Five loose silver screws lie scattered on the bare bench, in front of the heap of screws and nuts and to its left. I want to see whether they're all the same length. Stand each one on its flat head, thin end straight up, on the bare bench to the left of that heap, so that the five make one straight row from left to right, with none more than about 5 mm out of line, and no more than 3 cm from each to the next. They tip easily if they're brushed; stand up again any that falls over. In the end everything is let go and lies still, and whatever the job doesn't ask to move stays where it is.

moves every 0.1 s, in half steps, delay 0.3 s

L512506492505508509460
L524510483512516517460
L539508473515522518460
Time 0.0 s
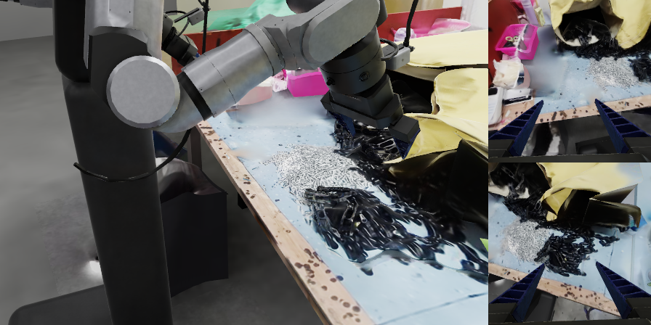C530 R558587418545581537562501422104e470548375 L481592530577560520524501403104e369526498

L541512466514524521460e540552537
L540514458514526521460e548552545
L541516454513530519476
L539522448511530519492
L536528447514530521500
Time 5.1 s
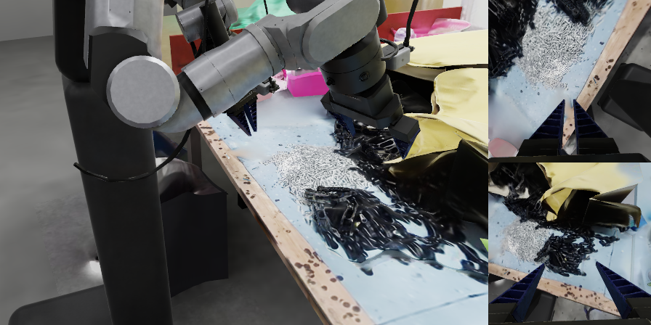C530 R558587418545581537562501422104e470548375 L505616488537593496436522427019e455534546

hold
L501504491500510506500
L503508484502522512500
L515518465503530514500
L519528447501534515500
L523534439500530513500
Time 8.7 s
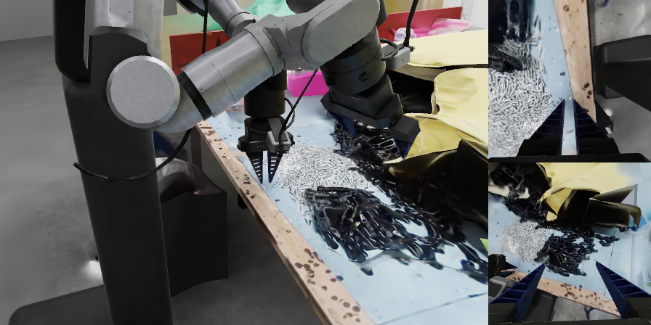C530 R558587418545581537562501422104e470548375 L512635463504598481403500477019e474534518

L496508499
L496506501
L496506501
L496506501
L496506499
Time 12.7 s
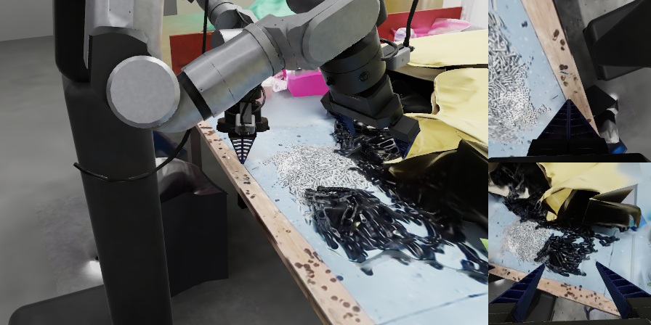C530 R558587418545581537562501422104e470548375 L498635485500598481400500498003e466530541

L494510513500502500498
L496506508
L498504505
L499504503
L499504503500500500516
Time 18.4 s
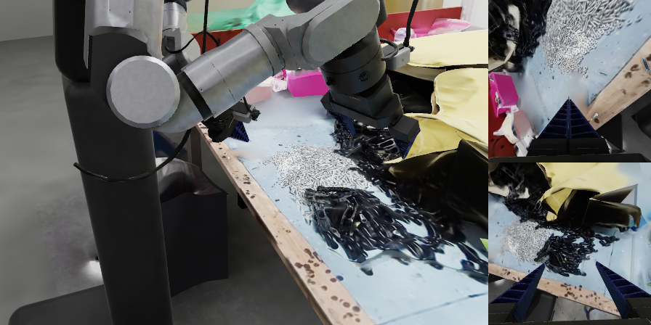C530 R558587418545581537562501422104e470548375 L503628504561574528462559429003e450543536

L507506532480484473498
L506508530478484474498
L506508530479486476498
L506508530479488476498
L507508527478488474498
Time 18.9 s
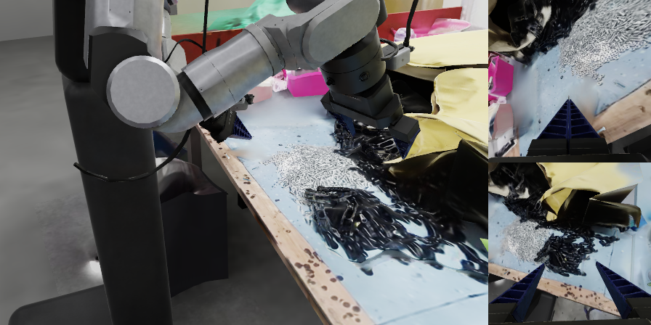C530 R558587418545581537562501422104e470548375 L505629510575561525487550415003e439545540

L505510526479488476498
L505512521477490476498
L508510516478492478498
L503508516488494485498
L503506509489496487498
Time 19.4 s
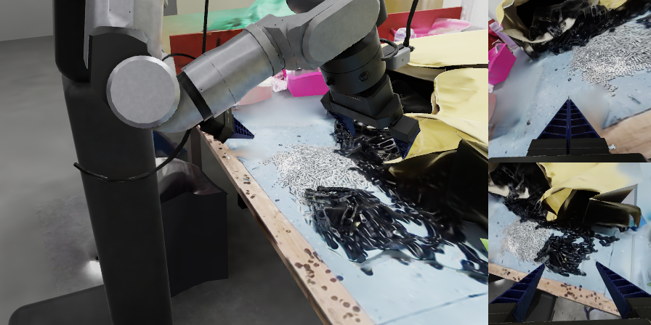C530 R558587418545581537562501422104e470548375 L507631515586546521508528404003e433546539

L505506507484496484498
L503510509484496484498
L503510508484496484498
L505510507481496483498
L502508506488498489498
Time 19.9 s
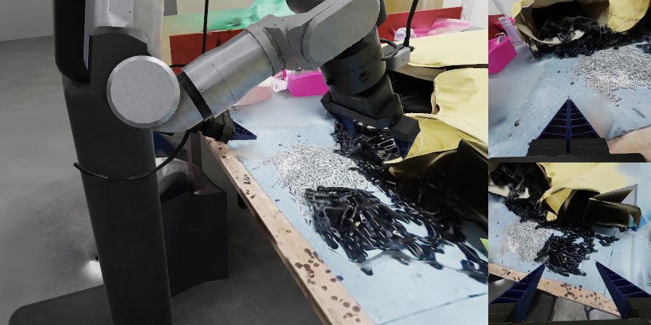C530 R558587418545581537562501422104e470548375 L508632517591536519515513402003e432548536

L500504506
hold
hold
hold
L500502500
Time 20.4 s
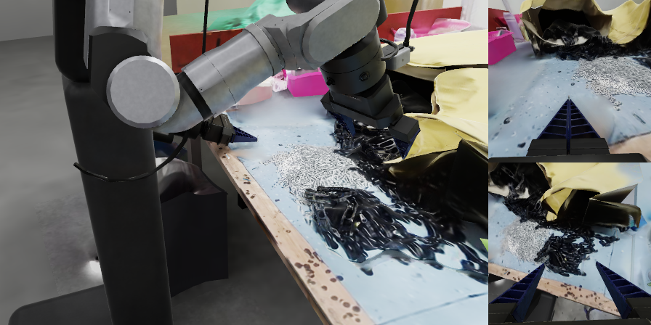C530 R558587418545581537562501422104e470548375 L509634518594530517517501402003e432550531

L500506500
L500506500
L500506500
L500504500
L500504500
hold
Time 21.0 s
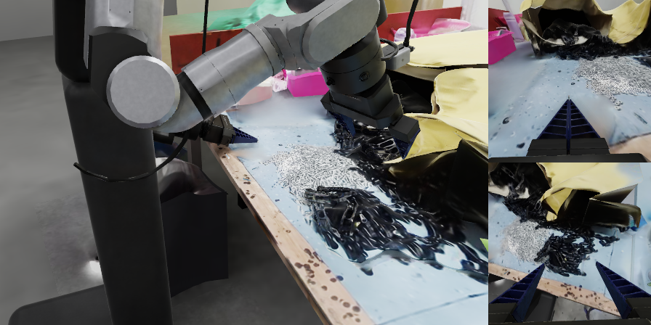C530 R558587418545581537562501422104e470548375 L509635518594530517517501402003e432551530

L499504498
L499504498e491504493
L499504498e489504493
L499504504
hold
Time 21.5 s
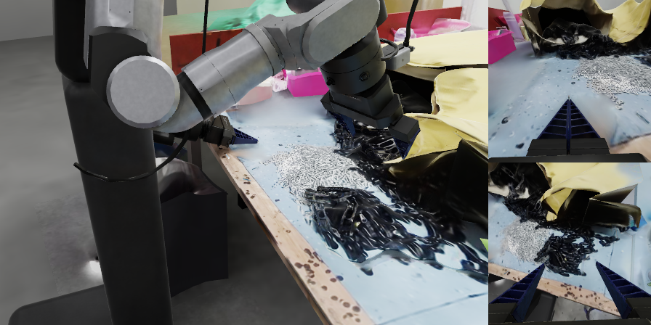C530 R558587418545581537562501422104e470548375 L509635518594530516517501401003e432551529

L501502502
hold
L501502502
L500504500
hold
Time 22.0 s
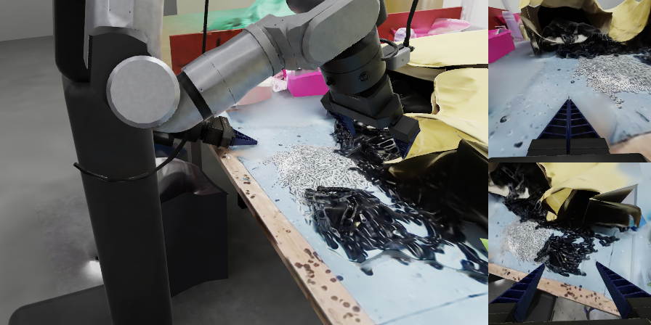C530 R558587418545581537562501422104e470548375 L509636518594530517517501401003e431552528

L500500500
hold
hold
hold
hold
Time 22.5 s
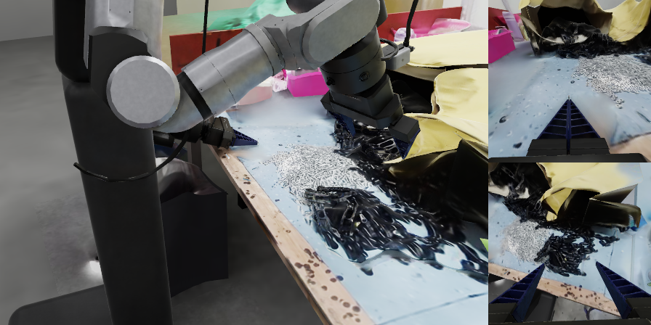C530 R558587418545581537562501422104e470548375 L509636518594530517517501401003e431552527

L501500502500500500514
L501500502500500500509
L500500500500500500506
hold
hold
hold
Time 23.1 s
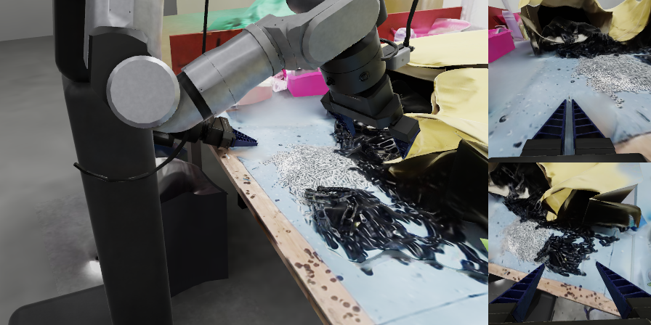C530 R558587418545581537562501422104e470548375 L509636518594530517517501401012e431552528

L496498499
L489496498
L482492496
L476490493
L480486490502500512506
L485484488506498523506
L494478477504498528500
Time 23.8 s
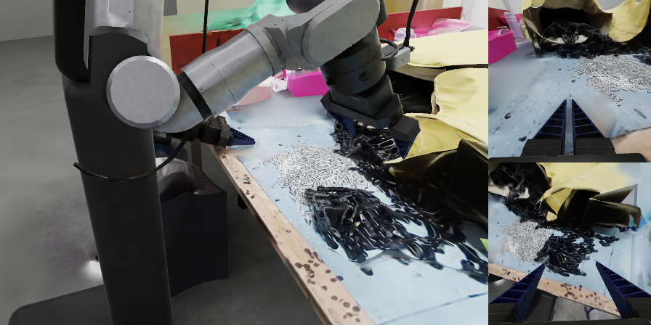C530 R558587418545581537562501422104e470548375 L507635518594530517518501402012e430551530

L497478467502500531500
L499478460503500533500
L501480455503502533500
L504482450503502533500
L504484450503504533500
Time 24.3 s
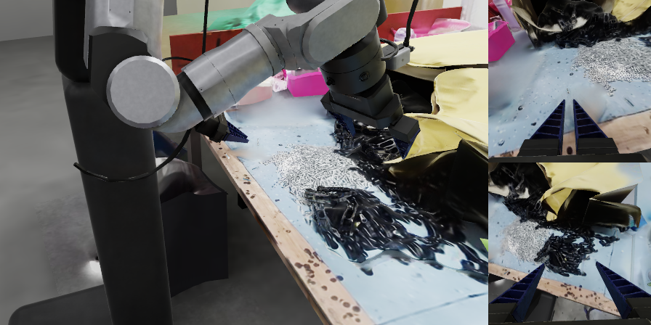C530 R558587418545581537562501422104e470548375 L502632514582554521516514402018e428546540

L507486440501506532500
L507488440502508531500
L506490439501508532500
L508492438501510532500
L510494439499510532500
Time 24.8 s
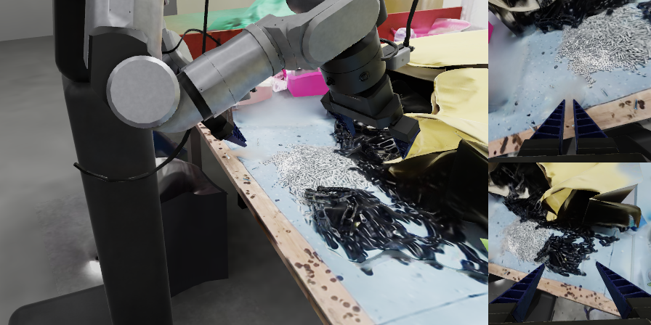C530 R558587418545581537562501422104e470548375 L501630503563574521508521403018e436545540

L509498440499510532500
L509502448498512530500
L507504449496512531500
L508500474498506518500
L509502478497506516500
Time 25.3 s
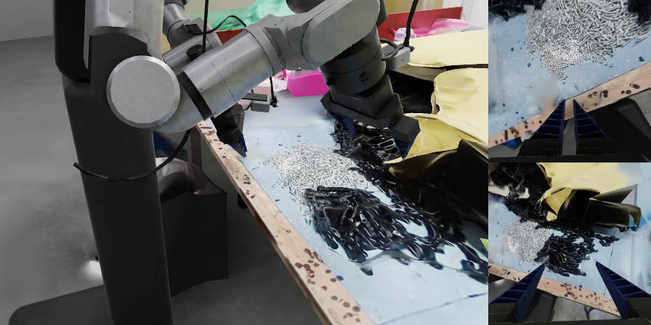C530 R558587418545581537562501422104e470548375 L501630485537592515489520403018e450546530

L501508474495508523500
L509504471496506518500
L506506481495506517500
L502506482495508517500
L506506487496506514500
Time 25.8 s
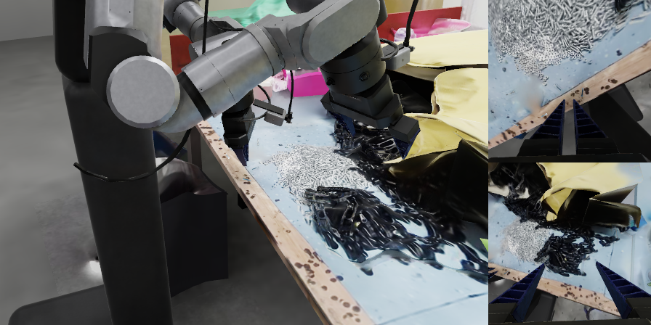C530 R558587418545581537562501422104e470548375 L502631478520597510480514403018e458544524

L504504486496504512500
L504504492496502508500
L502504493496504508500
L499506492496504512500e525484491
L503506490495504515500e530482488
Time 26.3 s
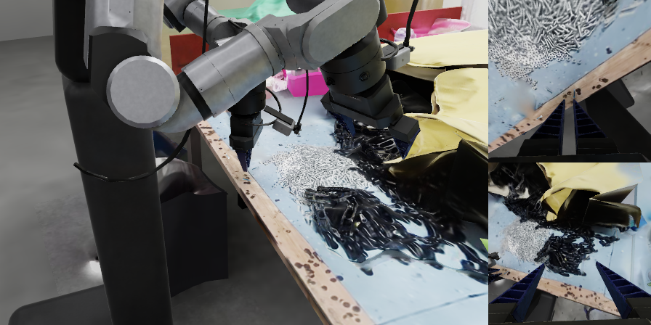C530 R558587418545581537562501422104e470548375 L502633474508600505473507404018e463543520

L505506496497506510500
L502504499
hold
hold
hold
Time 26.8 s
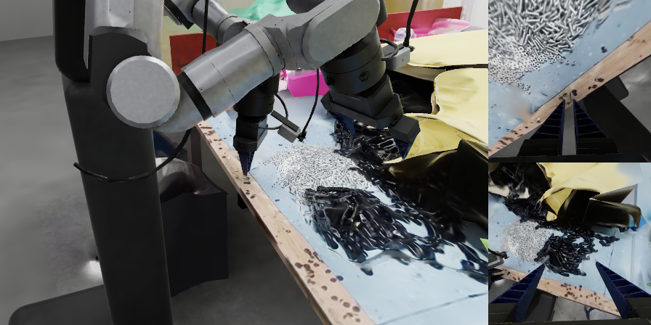C530 R558587418545581537562501422104e470548375 L502634473498600501469500405018e467540517

L501504497
L501508497500498500500
L501510497
L499512498501496502500
L497512497
L497508497
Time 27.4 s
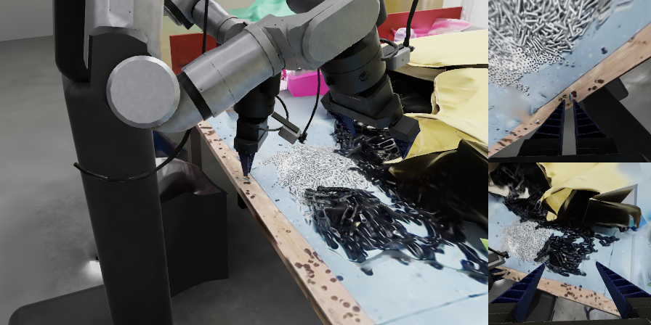C530 R558587418545581537562501422104e470548375 L502635472498600501470500405018e467540517

L497506499e510492503
L498506501e510490505
L503506508
L499506504
L499506503
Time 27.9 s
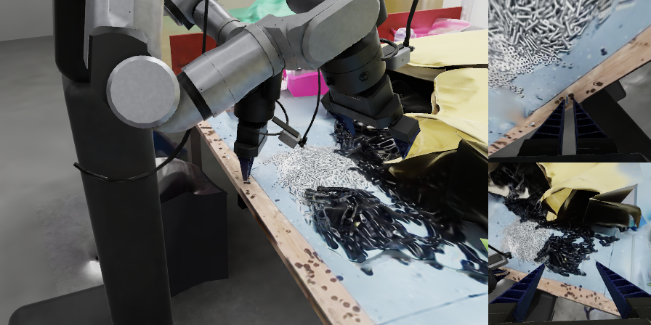C530 R558587418545581537562501422104e470548375 L502637471497600500471499404018e468540515

L498504501
L498504501
L498506501
L497506499
L496506499e508492504
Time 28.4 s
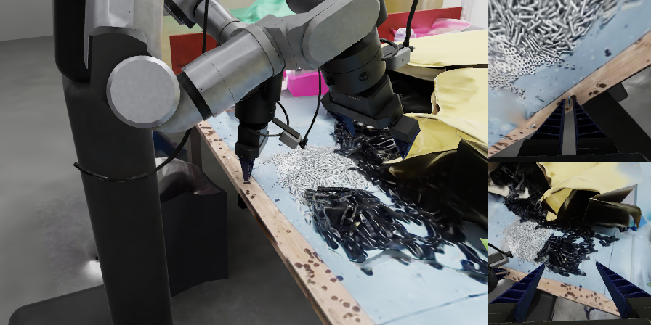C530 R558587418545581537562501422104e470548375 L502638472498600501471500404018e469539515

L500500500
hold
hold
hold
hold
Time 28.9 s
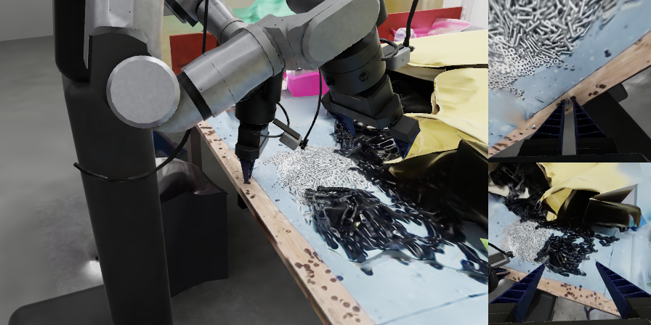C530 R558587418545581537562501422104e470548375 L502638471497600501471500404018e470538515

L497500503
L493500505
L494502502500500500492
L496504499500500500492
L497504499500500500486
L498502501500500500490
L498502505
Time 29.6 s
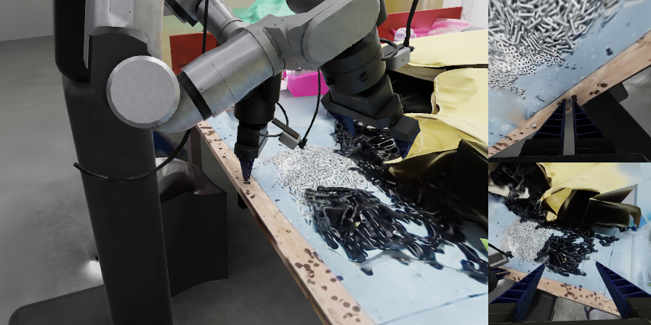C530 R558587418545581537562501422104e470548375 L502638472498600500471500404011e470538516

L498504505
L498504505
L498498505
L498492505
L496482512501486502498
L494472513500474500498
L487476536499468498498e490492556
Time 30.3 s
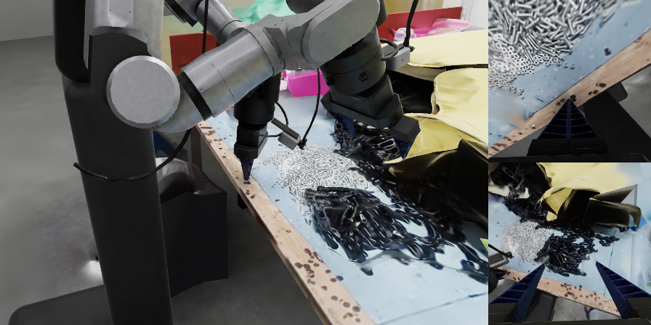C530 R558587418545581537562501422104e470548375 L501638472498600501471500404003e470538517

L481484549497468499498e483492565
L486492539500480500498
L487498524498484501498
L490502525498482501498
L490504533500480500498
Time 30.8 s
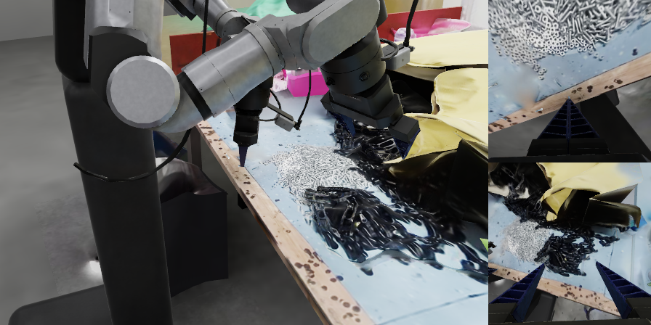C530 R558587418545581537562501422104e470548375 L499634482497600501495501400003e467537527

L492502520497484499498
L495500510497492499498
L498504507498490501498
L499508503498488501498
L498510507500488500498
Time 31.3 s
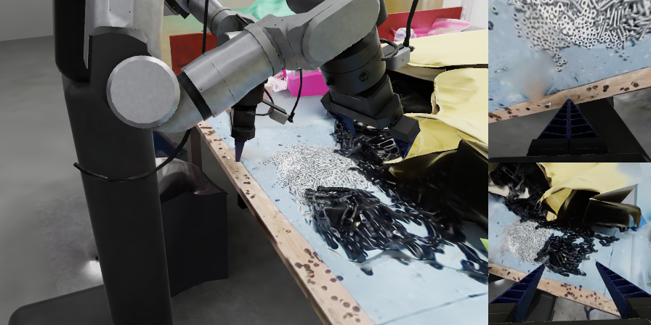C530 R558587418545581537562501422104e470548375 L496635488497600500509501400003e463538533

L498508507500490500498
L500508506500490500498
L500508506500490500498
L501504502
L502502499
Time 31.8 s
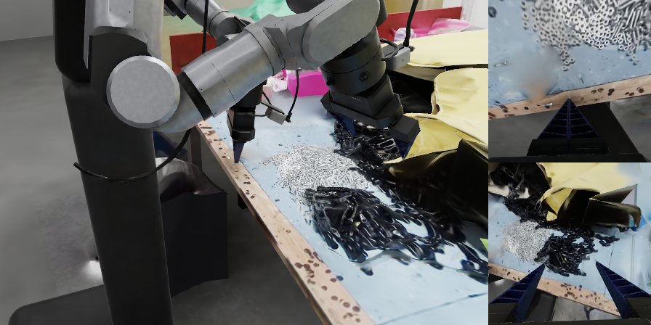C530 R558587418545581537562501422104e470548375 L495637490497600500518500402003e461538534

L502502499499500498516
L502500499499500498516
L499498498500500500512
hold
hold
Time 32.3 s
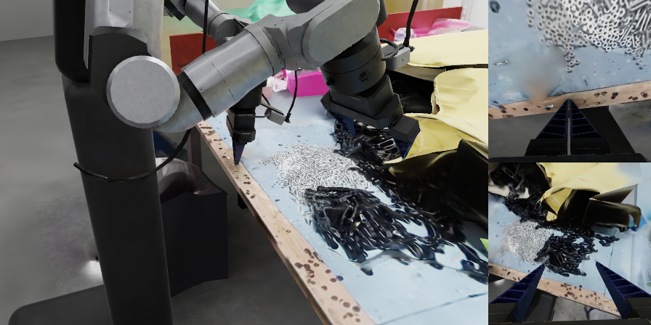C530 R558587418545581537562501422104e470548375 L495638491497600500521500402011e460539534

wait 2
L499500498495500517500
L499498498492500532500
L510500509494498536500
L506504511496496537500
L504504511499496522500
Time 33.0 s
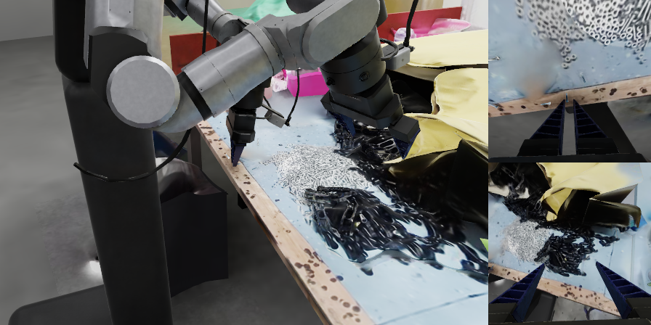C530 R558587418545581537562501422104e470548375 L494638489489599497520499402018e463538531

L503502509502496506500
L498500507
L498500505
L499500504
L499502504
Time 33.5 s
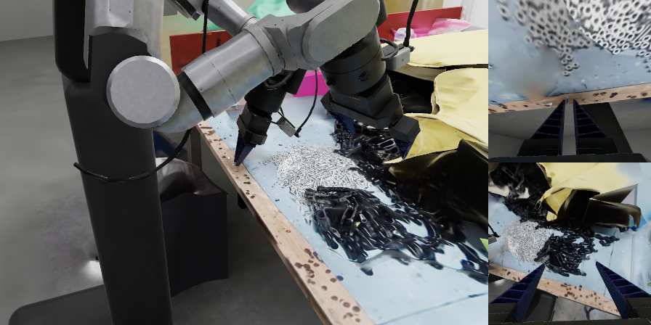C530 R558587418545581537562501422104e470548375 L495638490470595493521500402018e471536520

hold
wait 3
L500502500500500500492
L500504500500500500492
L500504500500500500486
L499504503500500500490
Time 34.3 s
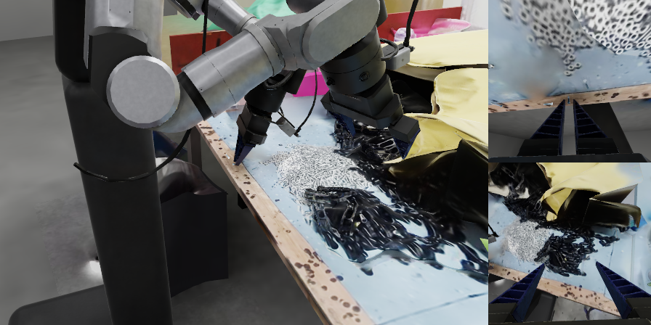C530 R558587418545581537562501422104e470548375 L495638490470595494521500402016e471536520

L498504507
L498504507
L498504507
L498496507
L498486507
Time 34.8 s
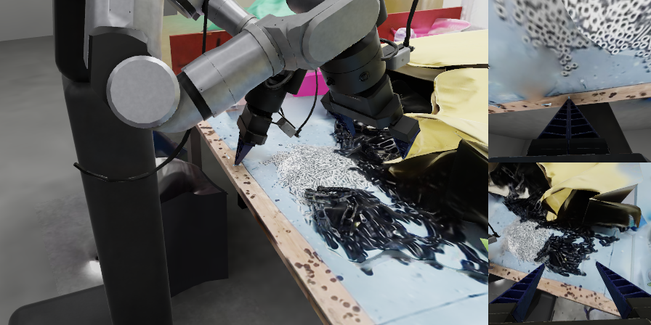C530 R558587418545581537562501422104e470548375 L495638489470595493521499402003e471536521

L500480506504500488498
L503480501507502476498
L499482503508506470498
L501482502509506465498
L500482511507506466498
L498484513507504466498
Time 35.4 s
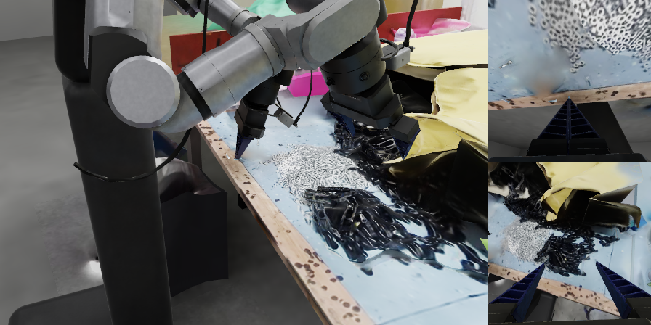C530 R558587418545581537562501422104e470548375 L496635492481598498522502403003e467536529

L499486522509502465498
L497488522507504466498e463494540
L499492528507504466498e460496537
L500494530507504466498
L498498530508502468498
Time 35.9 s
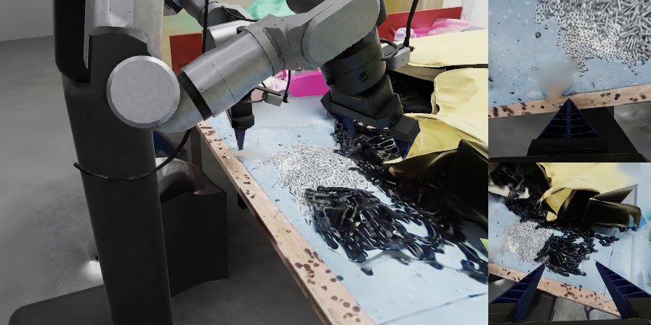C530 R558587418545581537562501422104e470548375 L498631498514599508522504403003e457536542

L499500532508502468498
L501502532505502466498
L499504534505502466498
L500508536505502466498
L498512537506502468498
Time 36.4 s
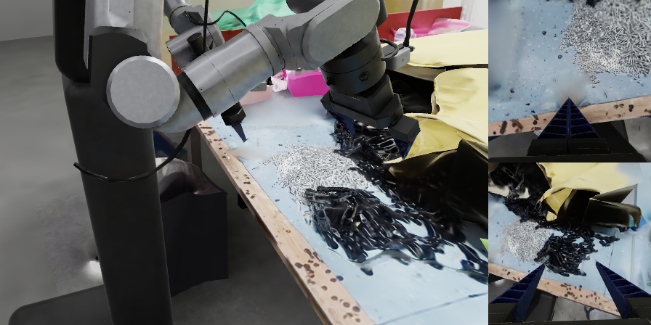C530 R558587418545581537562501422104e470548375 L501629507546588515522505403003e445536549

L499514539508502468498
L502514535507502466498
L501518532506502468498
L500518523505504473498
L497514516504502482498
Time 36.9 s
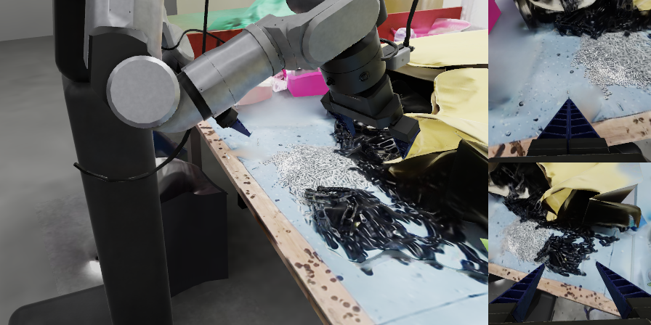C530 R558587418545581537562501422104e470548375 L504630516573567517521502402003e432539550

L498514511505502483498
L503510508504502482498
L500512511505502483498
L501510510504502486498
L500512506505502485498
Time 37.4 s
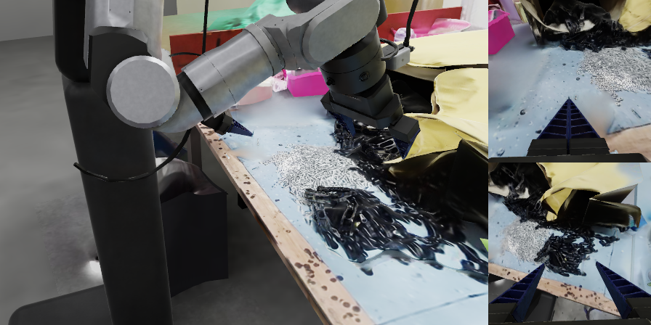C530 R558587418545581537562501422104e470548375 L505632521587546518520500402003e427544543

L501510504505502483498
L501512504504504482498
L502508506505502490498
L497506503
hold
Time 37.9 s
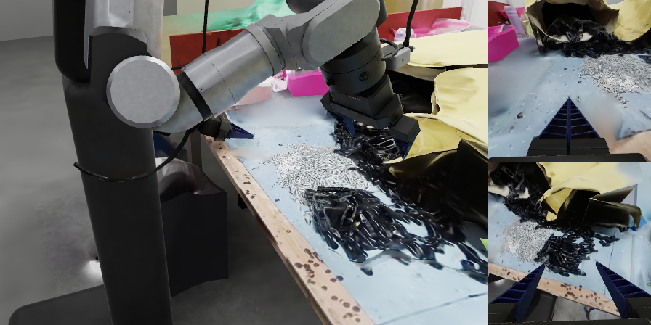C530 R558587418545581537562501422104e470548375 L507634523594531517518499402003e428548536

hold
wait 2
L499504498
L499506498
L500506500
L500506500
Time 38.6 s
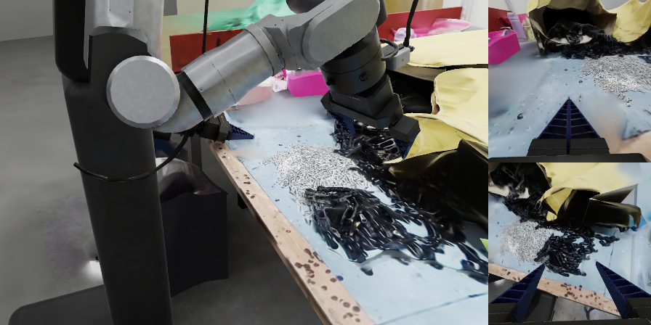C530 R558587418545581537562501422104e470548375 L506635523594530517518501402003e428550532

L500506500
L499504498
hold
L499504498
L499504498
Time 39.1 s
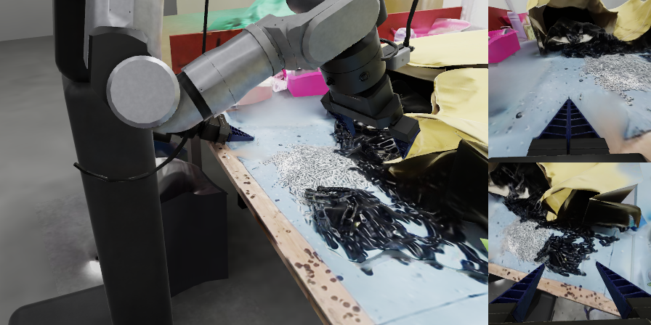C530 R558587418545581537562501422104e470548375 L507636523594530518518501402003e429551531

L499504498
L500500500
hold
hold
hold
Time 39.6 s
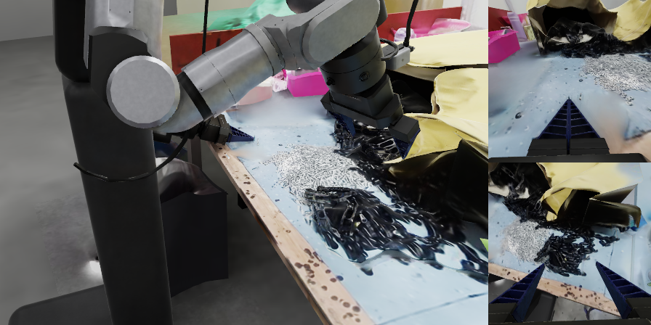C530 R558587418545581537562501422104e470548375 L507636523594530518518502402003e429551530

hold
L500500500500500500514
L500500500500500500510
L500500500500500500506
hold
hold
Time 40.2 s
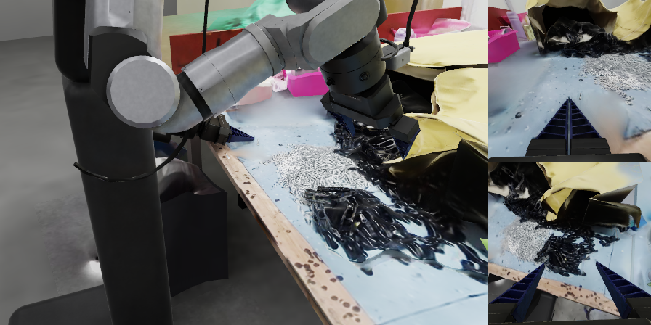C530 R558587418545581537562501422104e470548375 L506636523594530517518501402009e429551531

hold
L496498499
L489496500
L482492496
L476490493
L481484488502498512506
L484478484507498525506
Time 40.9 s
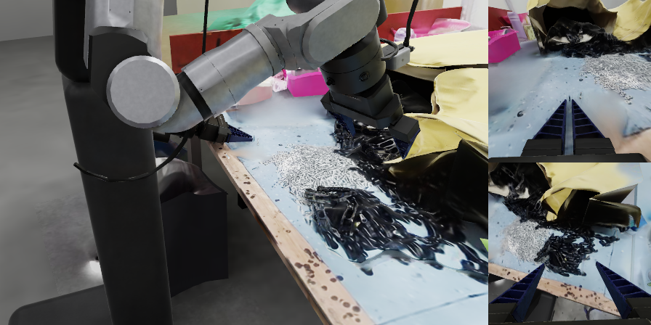C530 R558587418545581537562501422104e470548375 L505635523594530517518502402012e428550532

L498470463504498530500
L504470446503498533500
L513474430503500533500
L517480426505500532500
L516486450500500519500
